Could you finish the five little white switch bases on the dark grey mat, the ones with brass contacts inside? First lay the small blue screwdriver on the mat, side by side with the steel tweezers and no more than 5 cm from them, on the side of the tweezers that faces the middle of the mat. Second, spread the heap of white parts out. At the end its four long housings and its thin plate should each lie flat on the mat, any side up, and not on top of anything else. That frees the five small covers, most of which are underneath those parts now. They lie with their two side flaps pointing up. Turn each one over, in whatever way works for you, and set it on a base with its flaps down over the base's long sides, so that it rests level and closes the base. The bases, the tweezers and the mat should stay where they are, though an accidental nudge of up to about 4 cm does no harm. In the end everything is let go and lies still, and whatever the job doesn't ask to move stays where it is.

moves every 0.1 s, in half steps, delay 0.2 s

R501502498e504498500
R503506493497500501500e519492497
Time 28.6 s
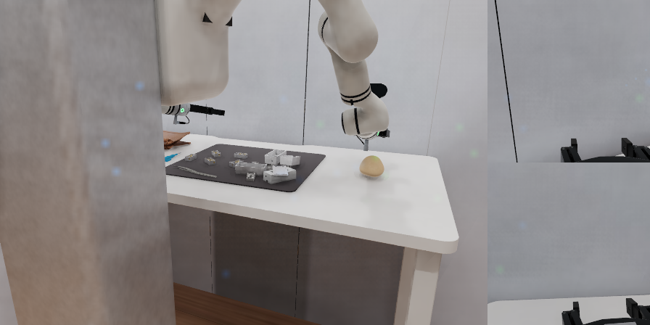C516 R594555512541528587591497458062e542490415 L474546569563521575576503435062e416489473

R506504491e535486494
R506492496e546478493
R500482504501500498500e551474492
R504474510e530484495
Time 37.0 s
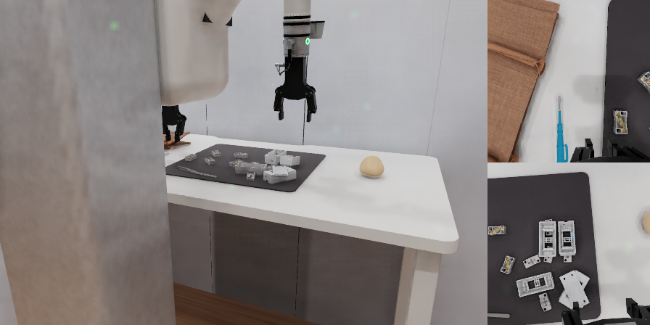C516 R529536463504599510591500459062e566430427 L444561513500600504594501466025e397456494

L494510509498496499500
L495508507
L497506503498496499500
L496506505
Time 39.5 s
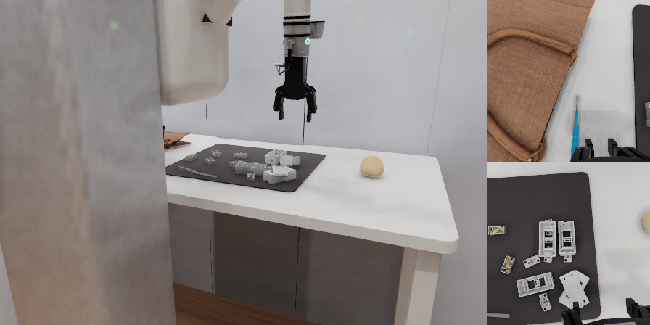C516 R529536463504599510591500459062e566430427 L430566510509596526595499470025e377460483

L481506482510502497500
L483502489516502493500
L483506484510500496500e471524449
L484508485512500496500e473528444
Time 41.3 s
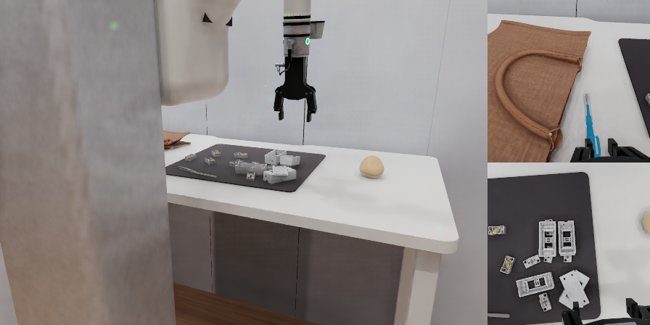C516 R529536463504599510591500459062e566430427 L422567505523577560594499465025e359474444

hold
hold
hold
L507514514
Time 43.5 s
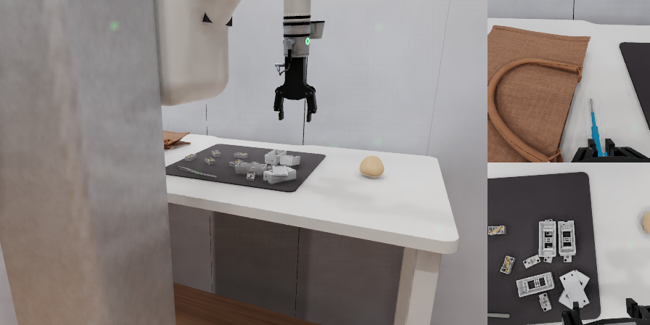C516 R529537463505599510591500459062e565430428 L426568512525577558592500460018e361474451

R502552548504500500460 L539480479502534501490
R500538532504500500467 L527486487501524498490
R499532525504500500486 L531492487501526498490
R501534530504500500495 L539496479500534500490
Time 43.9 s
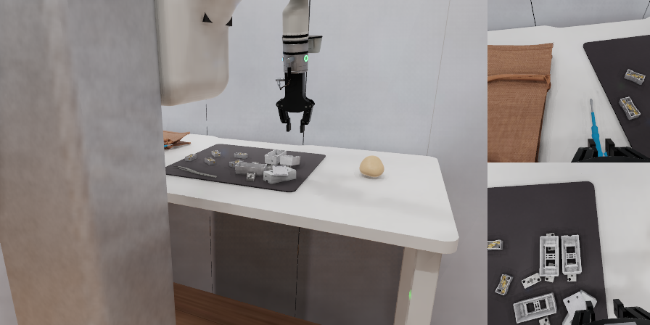C516 R531546473507599514591500458021e562438432 L433564508539577551579500439018e359468456

R503532531505500498500 L546496477500538500490
R501528524505500498500 L543498478502538501490e509486532
R500524522505500498500 L544498477502538501490e513490531
R500522522505500498500 L545498475498536499490
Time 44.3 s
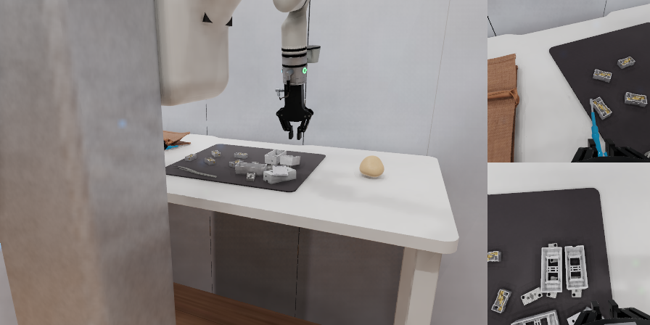C516 R532551478508598517591500459016e560442434 L441563503550577541563500423018e360464462

R498522521505500498500 L546498477500536500490
R501522520505500498500 L545498479503538499490
R500518515507500499500 L546500475501538498490
R501516513507502499500 L546502477500538500490
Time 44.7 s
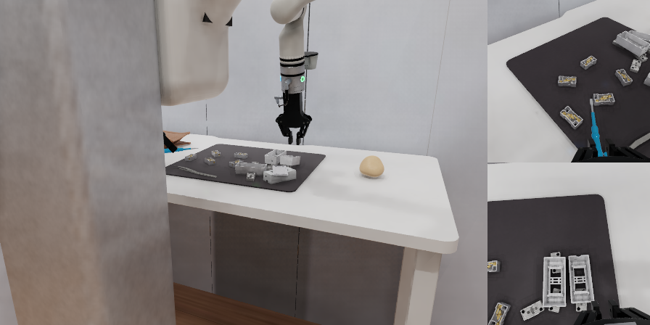C516 R532556483511597521591499459016e558446435 L450563498559577526541500409018e364462470

R499512508505500498500 L545502479500540500490
R499510508505500498500 L542504480502540501490
R499508508505500498500 L537508483503538499490
R500508506505500498500 L535508484501538498490
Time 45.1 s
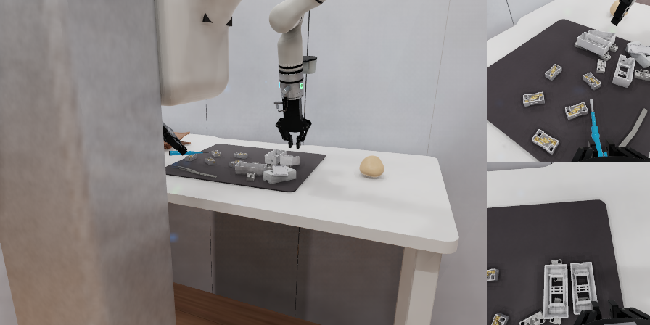C516 R533558486513596526591499458016e557449435 L458564493563577509514499401018e372460479

R500508506505500498500 L527512485500538500490
R500510506505500498500 L527512485500540500490
R499506504 L522516489500538500490
L516518491501536498490
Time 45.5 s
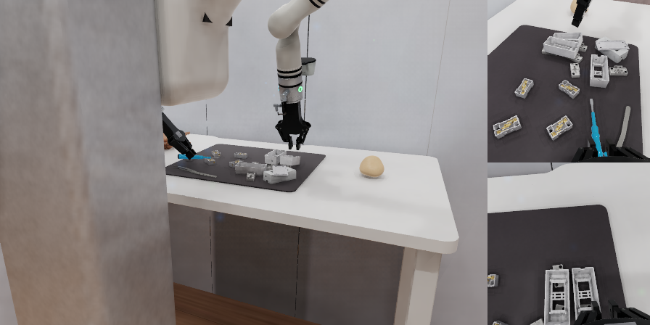C516 R533560487514594530590500457016e556451435 L464566489564577491486500401018e381460485

L509512495500522500490
L508508497500522500490
L503510497500534500490
L503510499500528500490
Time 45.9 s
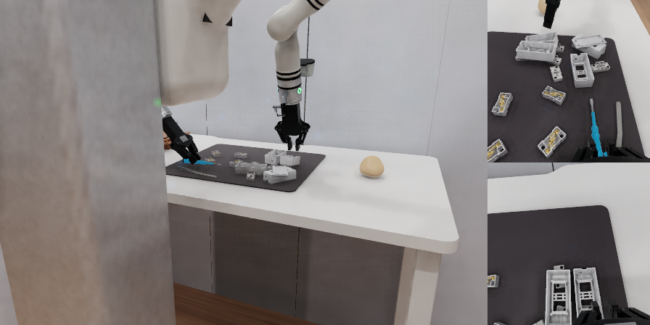C516 R533560488515594530591500458016e556452435 L466569488560577478465500406018e390464488

L507508499501516498490e525530493
L505510498500508500490e510528487
L501512496
L500506496498500499514
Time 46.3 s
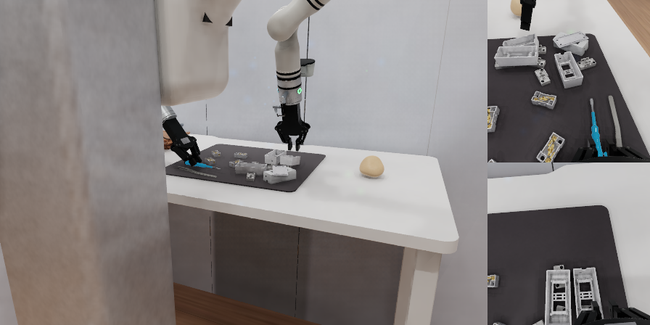C516 R533560488515594530591500458016e556452435 L466571488556577469450501413018e396468489

L499498497498500499511
L500498500500500500508
hold
hold
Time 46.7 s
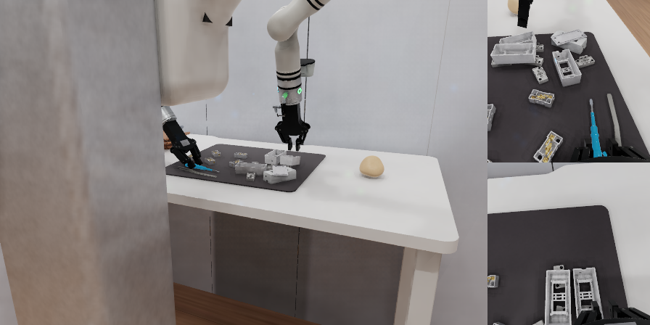C516 R533560488515594530591500458016e556452435 L466572487556577468450500414027e397470488

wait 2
R505518509 L499474502
R512534520 L499448504500496500500
R507532516 L484442524500488504500
R499522508500500504500 L469448539501482509500
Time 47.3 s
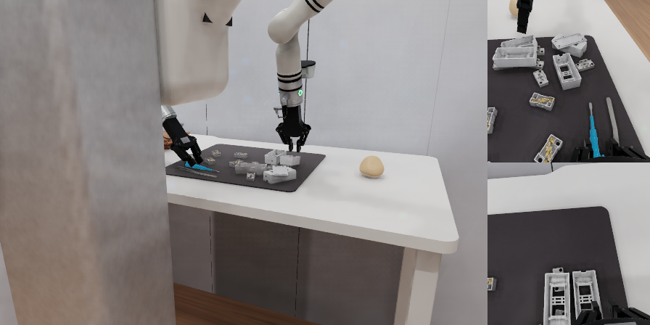C516 R534563489515594531591499458016e555453435 L466569487556576468451500413027e394467488

R498518506 L464454546501480509500
R502516505 L465454544501478507500e460452497
R500516506 L464454546501476509500e461452495
R499514504 L470462538501482507500
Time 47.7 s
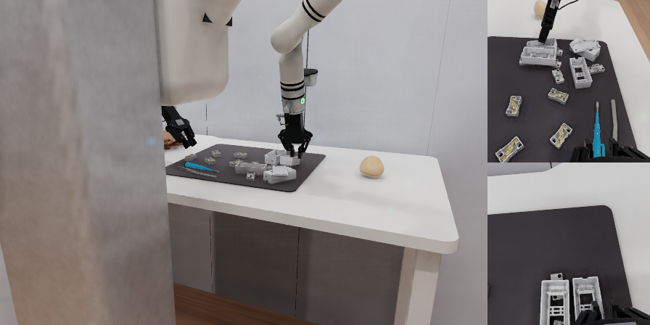C516 R535567492514594531591501458016e554457435 L461558495556579475463497407027e387455491

R499512502500500500484 L473466536501478509500
R497510501500498500484 L473466535499470513500
R497506501500498500494 L476468533501470513500
R498502499 L481474527502472512500
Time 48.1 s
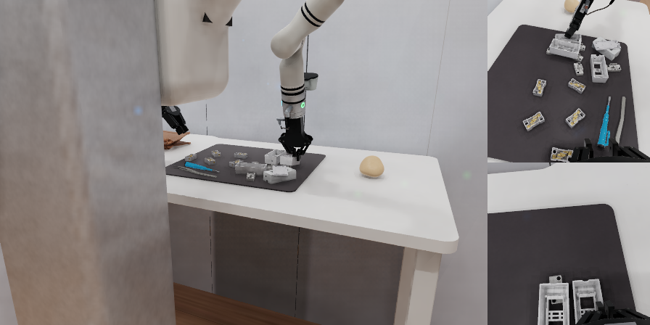C516 R536569492514594531590500457004e553458435 L455550502554583484482494402027e381446490

L484478524502472512500e493456495
L485478522501470513500e499456497
R498484499 L489480517503474510500
R498470499 L492484514501480507500
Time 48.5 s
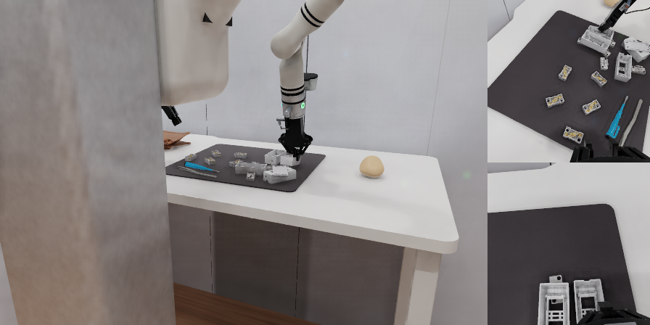C516 R536569492514594531591500458002e553458435 L450546508548588496507492401027e380435490

R501464503 L493488512501484507500
R503476503 L498490510502492505500
R503490503 L496488509501486507500
R501496503 L491488512500476511500e509480499
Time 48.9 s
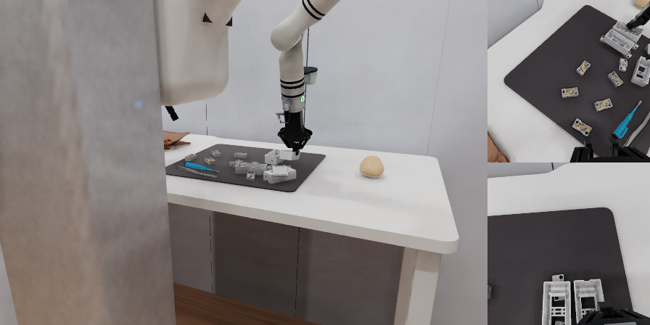C516 R535565492514594531591500458002e554455435 L448543511542590504523493403027e383427490

L497490507501488507500
L500492504501488507500
L496494505500472511500
L496492505501474513500
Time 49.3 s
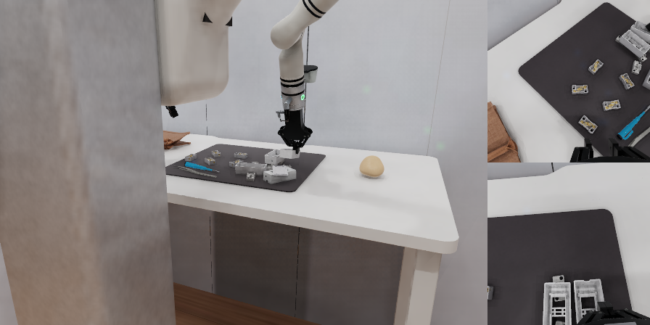C516 R535564492514594531591501458002e555455436 L447541512537593509537494407027e385424490

L496492505501478513500
L496494505499474513500
L496494505499474513500
L499496502501488509500e502512505
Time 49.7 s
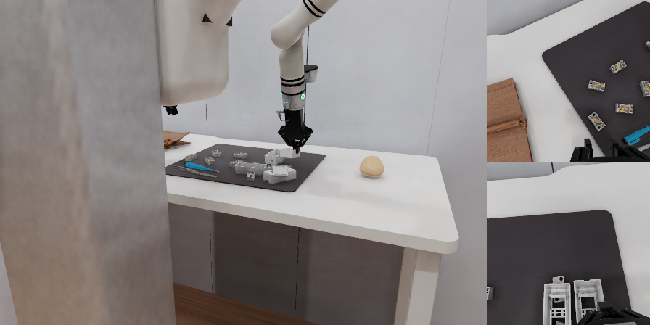C516 R535564492514594531591500458002e555454436 L446540514526595515559497419027e389421491

Le491516501
L495504496
L494504498
hold
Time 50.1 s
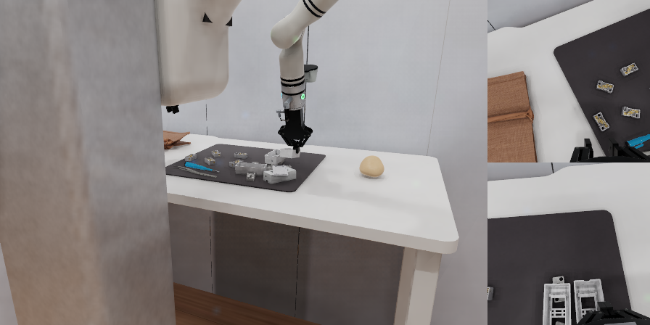C516 R535564492514594531591500458002e555454436 L446539515520596518565500424027e390422492

hold
hold
hold
hold
hold
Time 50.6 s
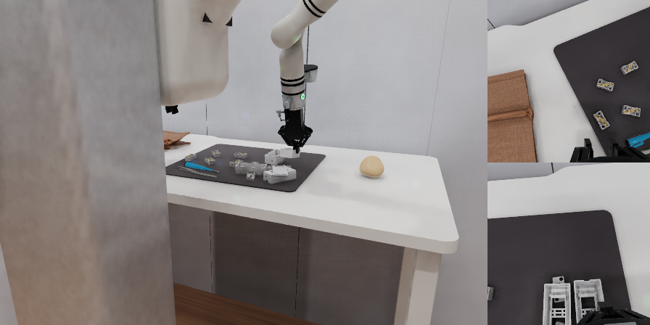C516 R535564492514594531591500458002e555454436 L445539514520597517565500424027e390422492

R516498524503500499499
R531494547505500498499
R539494559508502497499
R535500557505502498499
R524502542504500500499
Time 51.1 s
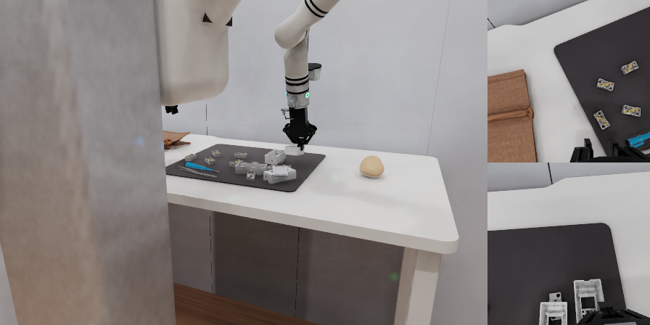C516 R541563500515593534591500458002e554455436 L445539514519597517565500424027e390422492

R518504535505500498499
R520506536505500498499
R519506533507502499499
R514508529507502499499
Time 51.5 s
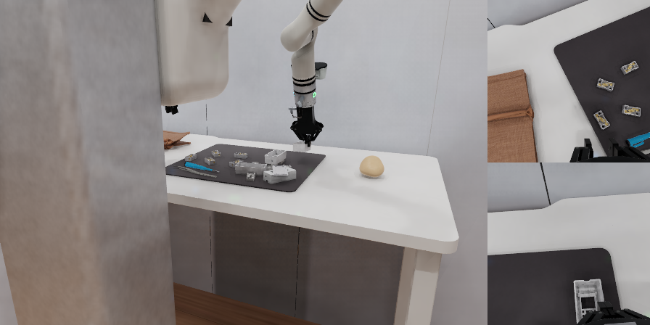C516 R547563508517591537591500459002e551456437 L445539514519597517565500424027e390422492

R512514524506500496499
R511516522508500497499
R506522513507498499499
R505524509505498498499
